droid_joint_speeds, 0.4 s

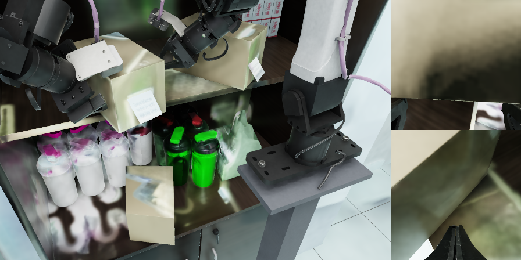R joints 7 94 40 -1 -38 -38, 333 -163 512, 37 67 -65, 85 -52 -5, 0. L joints -52 97 40 16 -8 39, 277 -4 515, 57 -50 -65, -81 -21 -55, 85. Camera -287 29 830, 72 -33 -61, -40 -92 3

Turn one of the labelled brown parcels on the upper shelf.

[0.00, 0.00, 0.00, 0.00, 0.00, 0.00, 1.00, 0.08, 0.03, -0.11, 0.20, 0.09, 0.09, 0.06]
